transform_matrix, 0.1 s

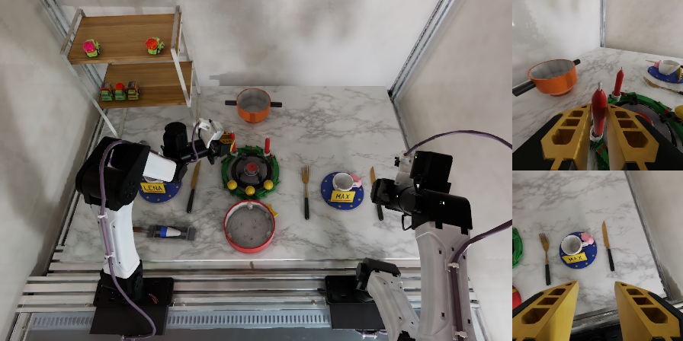R 203 -354 196, 53 -12 -84, -23 -97 0, 43. L 439 61 106, 47 -86 -18, -88 -48 -1, 15. Camera -109 -6 850, 50 -1 -86, -1 -100 1
right matrix: 0.816 -0.228 0.531 0.203 -0.193 -0.974 -0.122 -0.354 0.545 -0.003 -0.838 0.196; gripper: 0.043
left matrix: 0.079 -0.877 0.473 0.439 -0.162 -0.480 -0.862 0.061 0.984 -0.008 -0.180 0.106; gripper: 0.015

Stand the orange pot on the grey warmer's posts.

right matrix: 0.816 -0.227 0.532 0.203 -0.193 -0.974 -0.120 -0.354 0.545 -0.005 -0.838 0.196; gripper: 0.044
left matrix: 0.088 -0.876 0.474 0.442 -0.161 -0.482 -0.861 0.061 0.983 -0.001 -0.184 0.104; gripper: 0.009
